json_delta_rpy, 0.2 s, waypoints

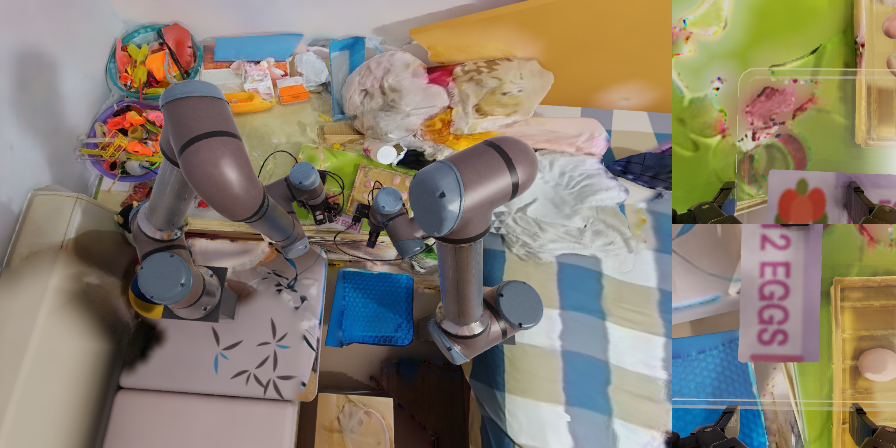R 276 -108 66, 6 1 -100, 97 -25 5, 88. L 318 76 83, 3 -14 -99, -21 -97 13, 87. Camera -154 8 1295, 34 2 -94, 7 -100 1

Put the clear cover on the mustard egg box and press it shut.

{"right": {"position": {"x": 11.4, "y": -19.2, "z": 10.0}, "rotation": {"roll": 0.3, "pitch": -1.2, "yaw": -0.1}}, "left": {"position": {"x": 11.8, "y": -24.2, "z": 5.0}, "rotation": {"roll": -0.4, "pitch": -0.2, "yaw": 0.2}}}
